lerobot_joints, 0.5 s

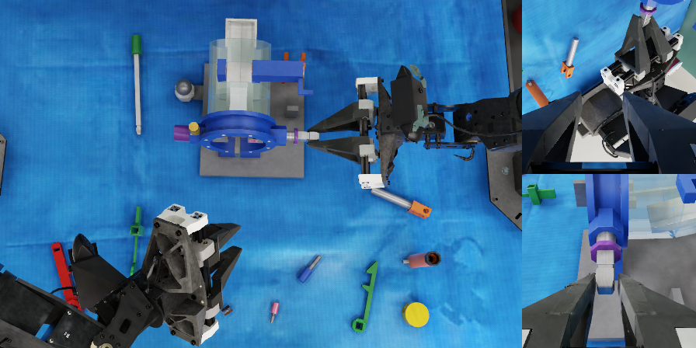R joints -12 9 66 -15 -59 6, 38 -96 102, -1 96 -28, 100 0 -4, 11. L joints -34 14 7 -126 -69 -47, -118 20 202, 55 -53 -64, 78 7 62, 23. Camera -168 -2 809, 21 -2 -98, 1 -100 2
{"right_j1.pos": -12.2, "right_j2.pos": 8.9, "right_j3.pos": 66.2, "right_j4.pos": -14.5, "right_j5.pos": -58.6, "right_j6.pos": 5.9, "right_grip.pos": 20, "left_j1.pos": -34.3, "left_j2.pos": 14.1, "left_j3.pos": 6.9, "left_j4.pos": -126.2, "left_j5.pos": -69.5, "left_j6.pos": -47.2, "left_grip.pos": 40}

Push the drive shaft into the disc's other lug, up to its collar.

{"right_j1.pos": -11.7, "right_j2.pos": 10.1, "right_j3.pos": 63.9, "right_j4.pos": -14.1, "right_j5.pos": -57.6, "right_j6.pos": 6.1, "right_grip.pos": 0, "left_j1.pos": -34.3, "left_j2.pos": 14.1, "left_j3.pos": 6.9, "left_j4.pos": -126.2, "left_j5.pos": -69.5, "left_j6.pos": -47.2, "left_grip.pos": 38}
